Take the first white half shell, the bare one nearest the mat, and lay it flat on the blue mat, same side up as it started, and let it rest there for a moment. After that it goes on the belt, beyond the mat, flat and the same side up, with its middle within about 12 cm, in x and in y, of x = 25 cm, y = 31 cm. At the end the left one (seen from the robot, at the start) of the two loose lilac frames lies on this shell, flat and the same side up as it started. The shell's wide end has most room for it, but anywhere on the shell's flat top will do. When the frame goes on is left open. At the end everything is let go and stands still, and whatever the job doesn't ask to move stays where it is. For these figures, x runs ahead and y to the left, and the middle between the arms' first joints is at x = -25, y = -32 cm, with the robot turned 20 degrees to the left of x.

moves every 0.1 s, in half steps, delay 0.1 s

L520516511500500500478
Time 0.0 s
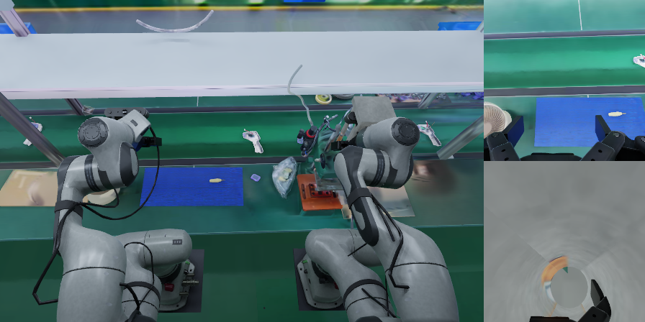C559 R597710387501589546600499500088e583663238 L416705388500586551600499501088e435663237

L537532520500498500478
L551544530500498500480
L549542530500498500491
L547538528
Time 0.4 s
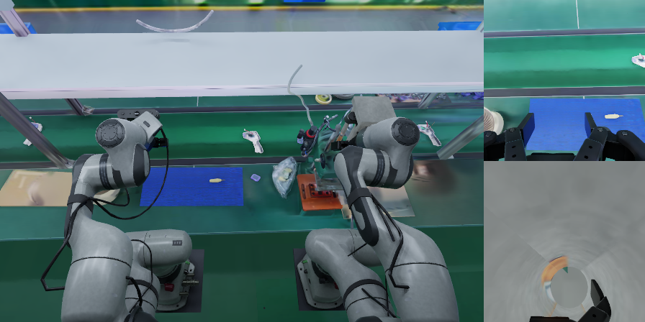C559 R597710387501589546600499500088e583663238 L422711391500586551600499502066e434661239

L549538528502496500500
L549540528
L549542528
L549540528500496500500
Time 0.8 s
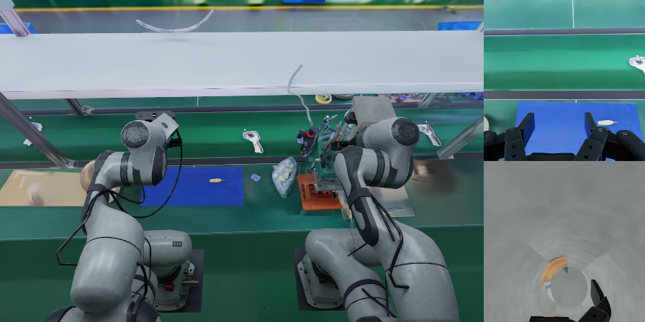C559 R597710387501589546600499500088e583663238 L433720397499586551600499504066e435655245

L549540528
L549540528
L547540528500496498500
L549540528
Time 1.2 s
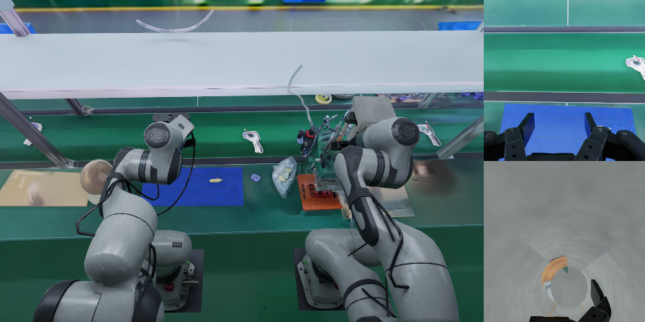C559 R597710387501589546600499500088e583663238 L443729403498586551600499506066e436648255

L551538530500496500500
L547538530
L545540530498496502500
L547538528
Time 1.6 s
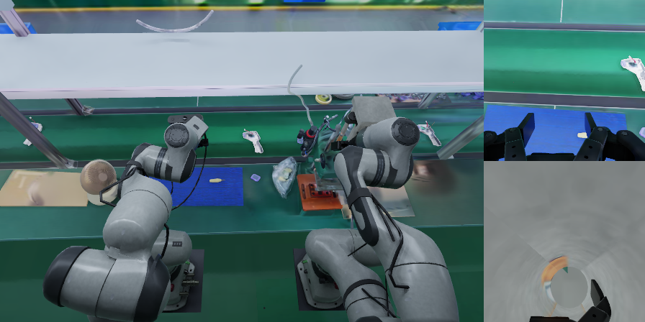C559 R597710387501589546600499500088e583663238 L452737407497586551600499508066e439643265

L549538530500496500500
L547538530500496500500
L545542530500496502500
L549538532500496500500
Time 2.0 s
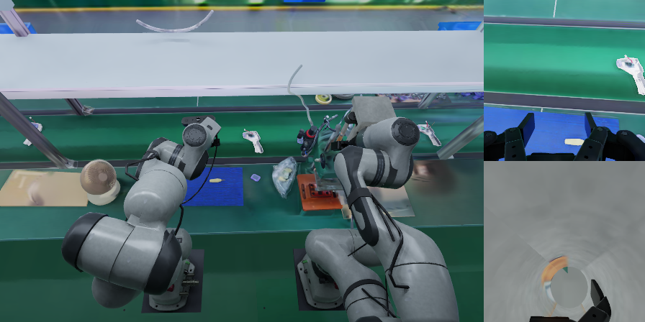C559 R597710387501589546600499500088e583663238 L463746413496587549599499510066e445638280

L549540530500496500500
L547540530500496500500
L547540530500496500500
L549540530500496500500
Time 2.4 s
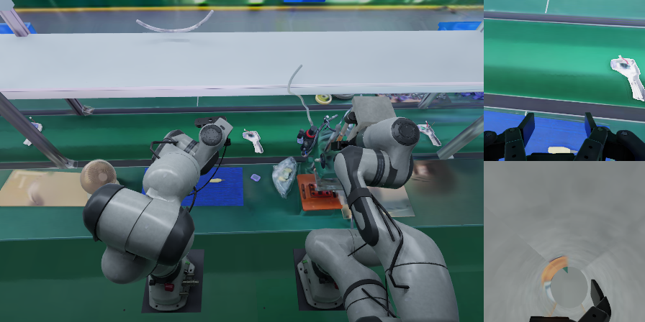C559 R597710387501589546600499500088e583663238 L473755419494587549599499513066e450638294

L549540530500496500500
L547538530500496500500
L529524519
L525522517
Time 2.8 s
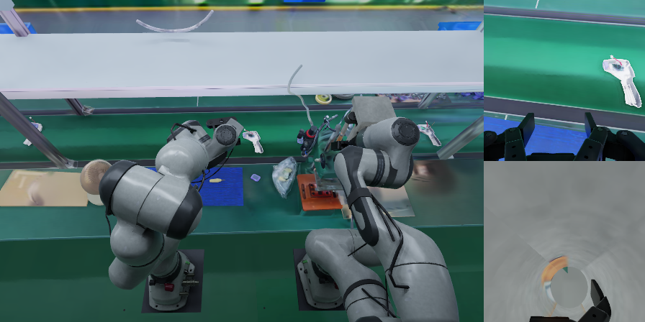C559 R597710387501589546600499500088e583663238 L482762424493587549599499516066e453639307

L522518511498498500500
L535526520
L541534526500496502500
L551546528
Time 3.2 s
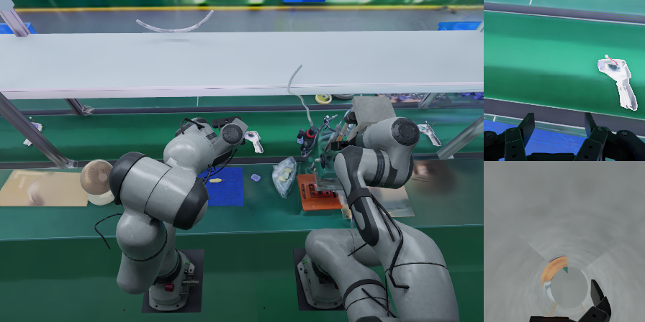C559 R597710387501589546600499500088e583663238 L488767428493588548599499517066e458641313

L555546529500496502500
L551538530
L545536532498496500500
L547542528
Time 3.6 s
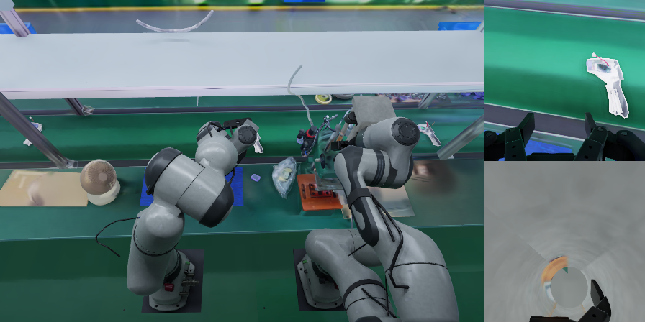C559 R597710387501589546600499500088e583663238 L498776433491588547598500520066e472649318

L553544527498498500500
L551542530
L547540530498498500500
L529524519
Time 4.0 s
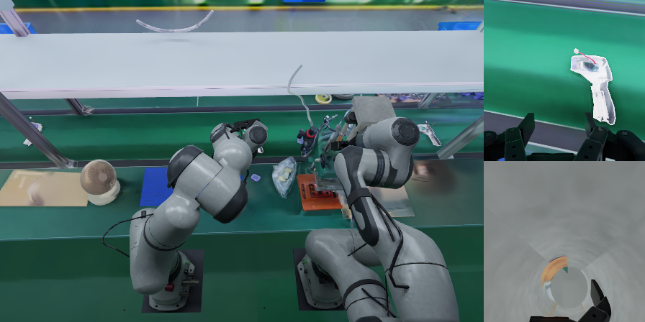C559 R597710387501589546600499500088e583663238 L507783438490588547598500521066e480656324

L527522515
L525520515500498498500
L529528519
L520520511
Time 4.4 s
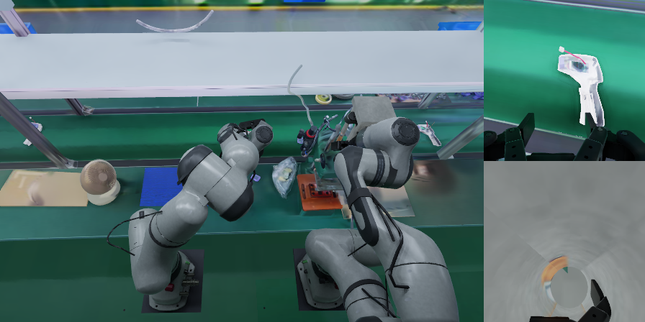C559 R597710387501589546600499500088e583663238 L514789442490588546598500522066e484662327

L516510509
L514508509498498500500
L516512509
L514514509
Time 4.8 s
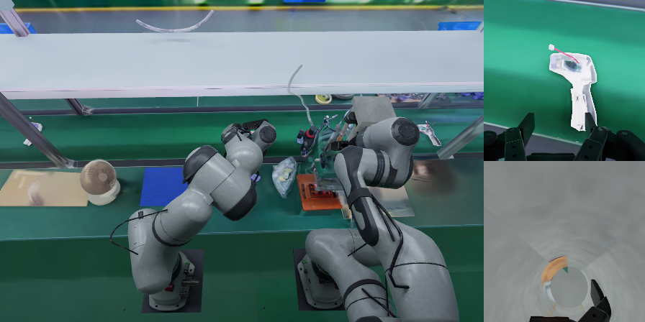C559 R597710387501589546600499500088e583663238 L517791443490588546597500523066e487666329

L512510507
L510510506
L512510507
L510508506
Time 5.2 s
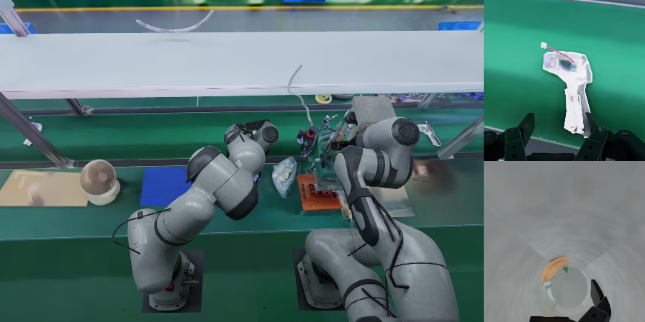C559 R597710387501589546600499500088e583663238 L519794445489588546597500523066e488668330

L506504504
hold
hold
hold
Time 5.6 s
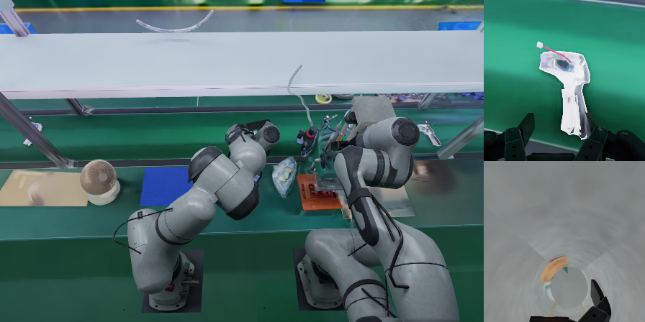C559 R597710387501589546600499500088e583663238 L520795445489588546597500523066e489670331

L512516511
L519526519500502500500
L523532523
L515518515
L508512508
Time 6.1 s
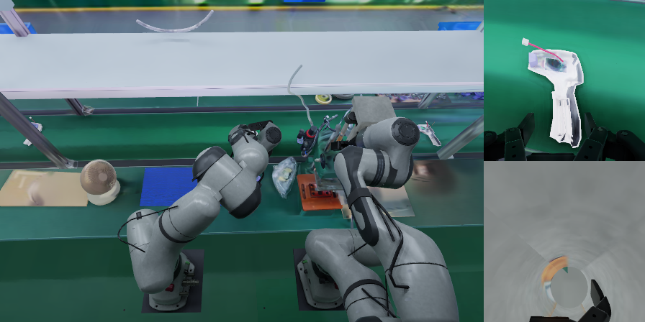C559 R597710387501589546600499500088e583663238 L523800448490588546598500522066e491674334

L504516504
L502520504500502500500
L504516504
L504512504
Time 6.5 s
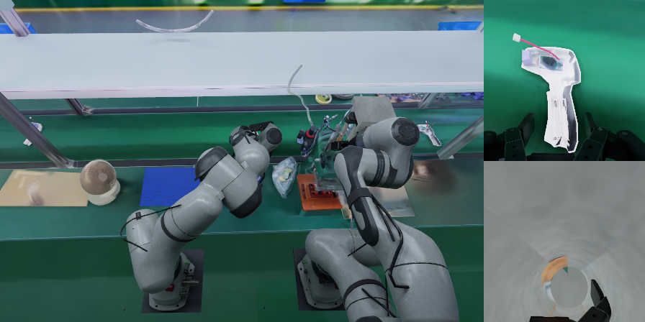C559 R597710387501589546600499500088e583663238 L524803449490588546598500522066e492677335

L504514504
L504516504
L502510502
Le508508494
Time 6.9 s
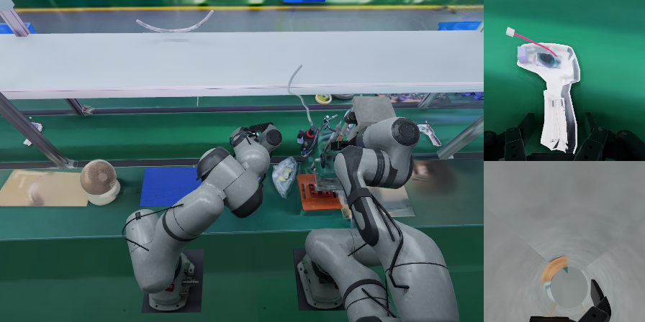C559 R597710387501589546600499500088e583663238 L525805449490588546598500522066e493679336

Le506504494
hold
hold
L498498504
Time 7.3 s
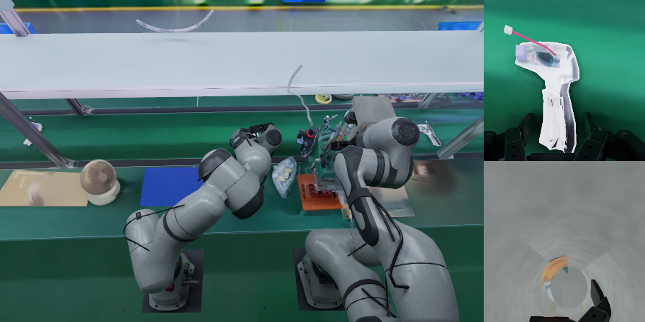C559 R597710387501589546600499500088e583663238 L525806449490589545598500521066e494680336

hold
hold
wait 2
L500500500500500500460
L500500500500500500460
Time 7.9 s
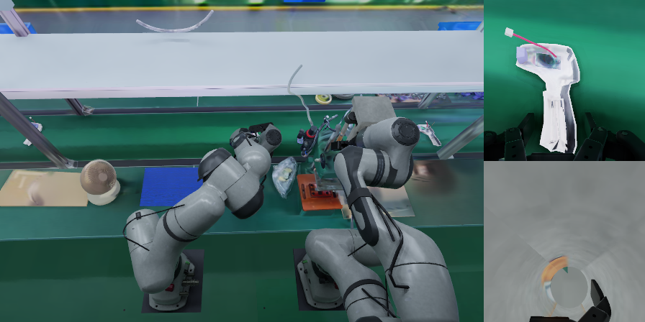C559 R597710387501589546600499500088e583663238 L525805450490588546598500521065e494680336

L500500500500500500460
L500500500500500500460
L500502498500500500460
L500500498500500500460
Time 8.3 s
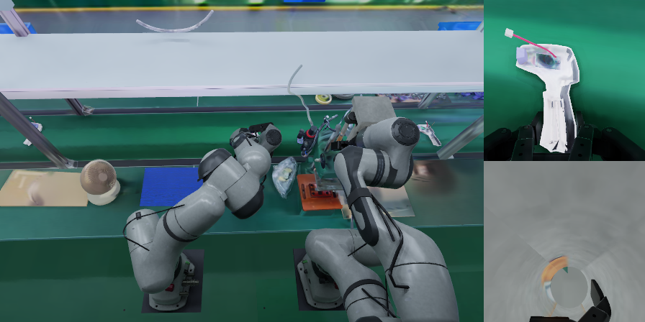C559 R597710387501589546600499500088e583663238 L525805450490588546598500521044e494680336

L500500498500500500460
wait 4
L492478494
L484454489
L465448478500494500490
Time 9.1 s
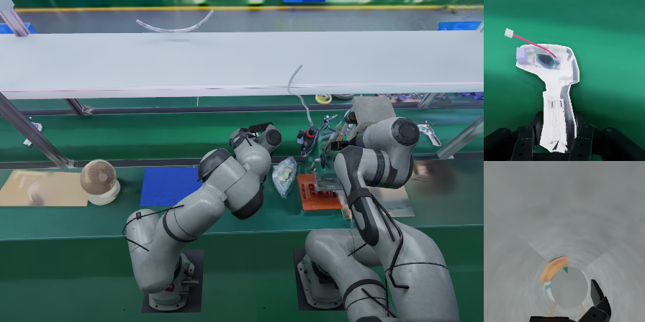C559 R597710387501589546600499500088e583663238 L524803449490588546598500522044e493678334

L449464468500490502490
L442488461500488502490
L446490461500486500490
L442490463500484500490
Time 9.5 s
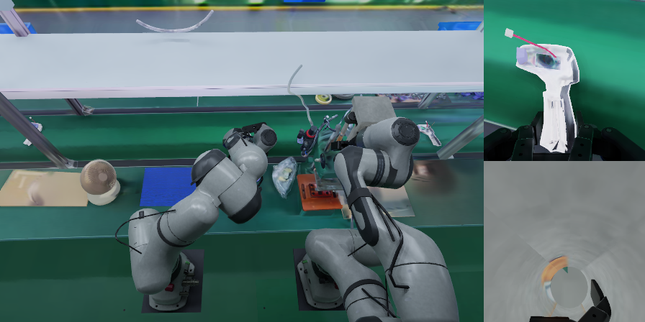C559 R597710387501589546600499500088e583663238 L514798442486588544596501529043e491670328

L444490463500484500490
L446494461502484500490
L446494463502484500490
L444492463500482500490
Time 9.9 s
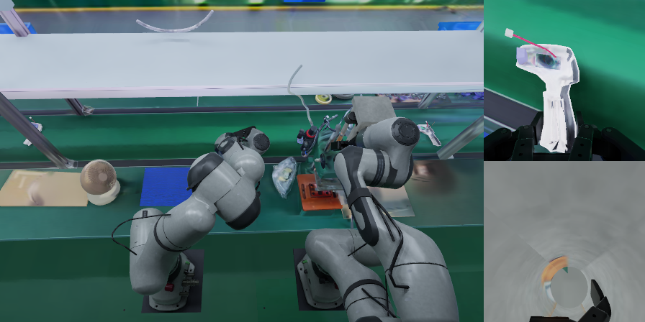C559 R597710387501589546600499500088e583663238 L502797434480588543591501541043e490665323

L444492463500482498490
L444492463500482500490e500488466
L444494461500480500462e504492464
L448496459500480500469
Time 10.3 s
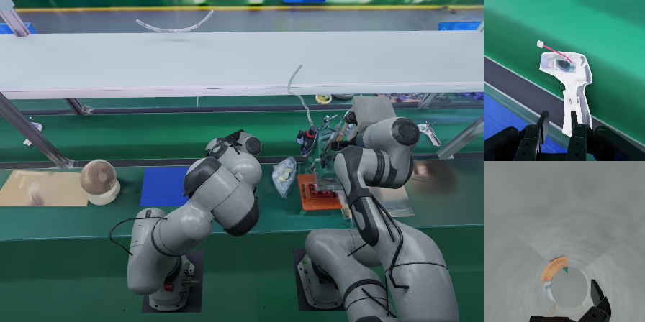C559 R597710387501589546600499500088e583663238 L489796426475588539584500554027e489662317

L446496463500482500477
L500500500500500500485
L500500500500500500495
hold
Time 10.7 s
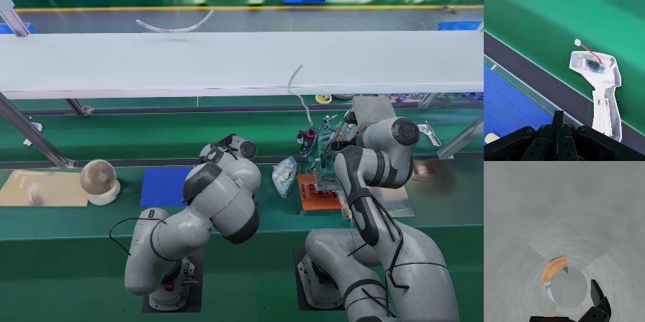C559 R597710387501589546600499500088e583663238 L483796421472588538580500560000e489661313

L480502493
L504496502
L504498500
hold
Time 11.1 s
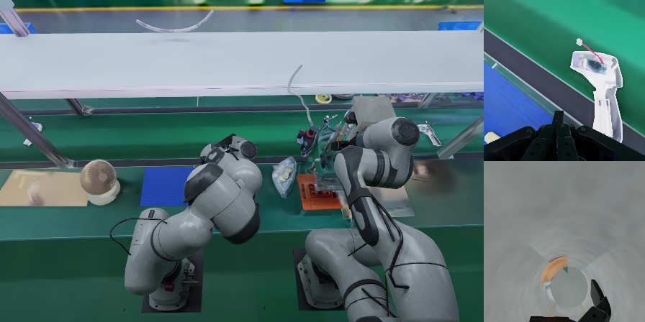C559 R597710387501589546600499500088e583663238 L482796421471588537579500561000e489661313

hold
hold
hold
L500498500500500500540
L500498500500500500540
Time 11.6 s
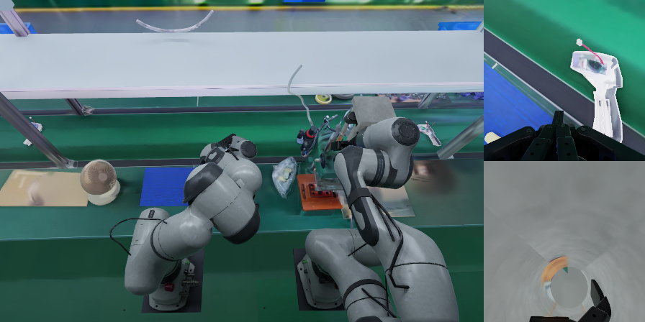C559 R597710387501589546600499500088e583663238 L482796421471588537579500561000e489661313

L500496500500500500540
L500496500500500500540
L500498500500500500540
L500502500500500500535
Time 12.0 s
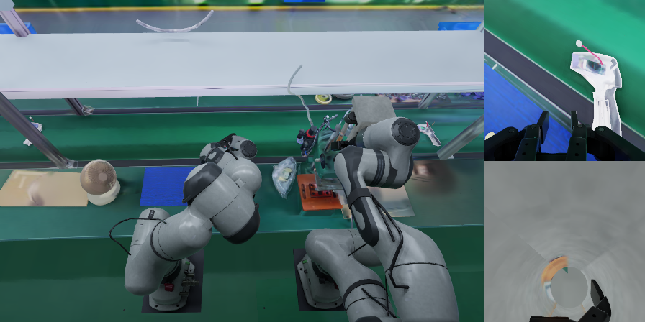C559 R597710387501589546600499500088e583663238 L482795421471588537579500561036e489661314

L517504513492506496525
L535506528486510489515
L542504542481512485506
L538504540479514485500
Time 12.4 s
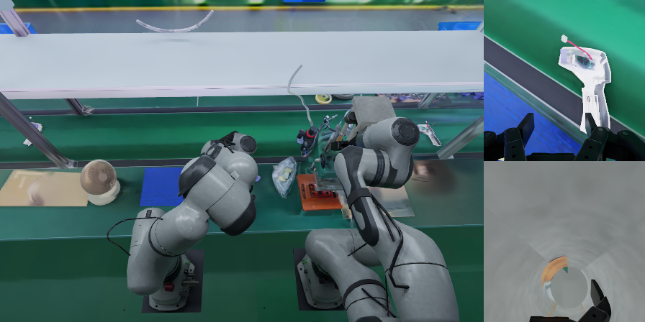C559 R597710387501589546600499500088e583663238 L486796424477592533582500557066e485659319

L529506519486508489500
L523512515490504494500
L523520513492504498500
L525518521492504496500
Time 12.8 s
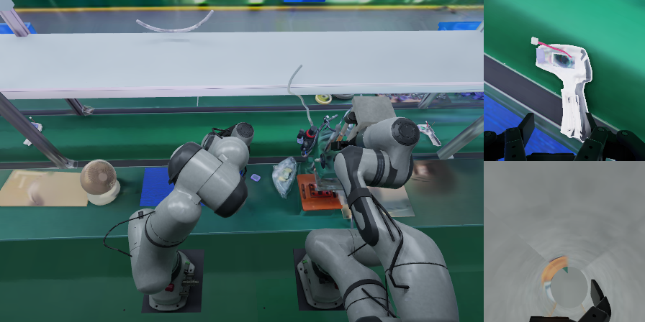C559 R597710387501589546600499500088e583663238 L492797429485596524585500552066e480658328

L515512519
L508514506
L506518502
L504520504
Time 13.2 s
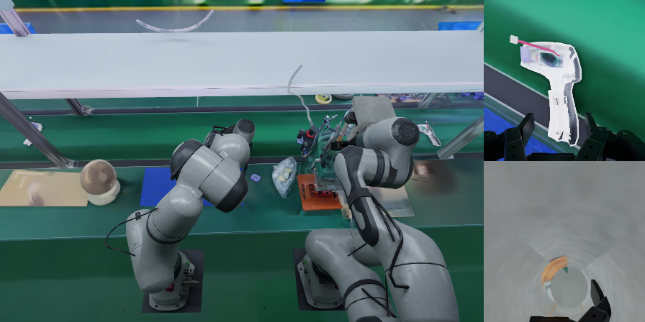C559 R597710387501589546600499500088e583663238 L494800431487597522586500551066e480661332

L502516506
L504516504
L504516504
L504512502
